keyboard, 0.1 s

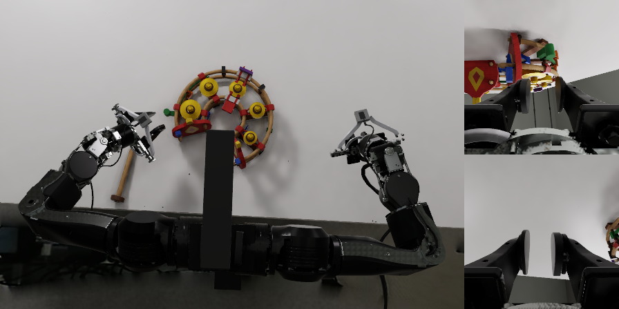R 308 1412 255, -8 89 46, -98 1 -19, 25. L -194 1450 305, 62 61 49, -56 -10 82, 34. Camera 1560, 0 99 15, 100 0 0

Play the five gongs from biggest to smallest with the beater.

L> a11 f8 s3 k3 q4 j2
